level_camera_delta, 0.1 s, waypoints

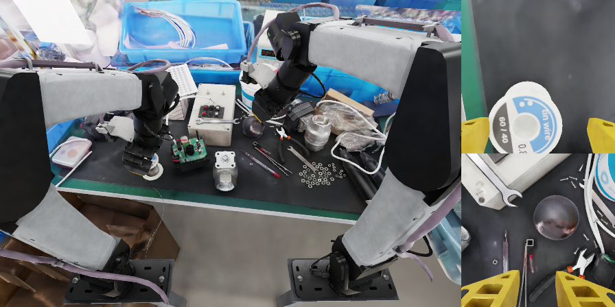R 85 427 443, -26 93 26, 68 -1 73, 26. L -219 498 358, -32 94 12, 22 -5 97, 73. Camera 566, 0 81 59, 100 0 0

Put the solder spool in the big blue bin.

R533494486500528503499 L498519488494500501501
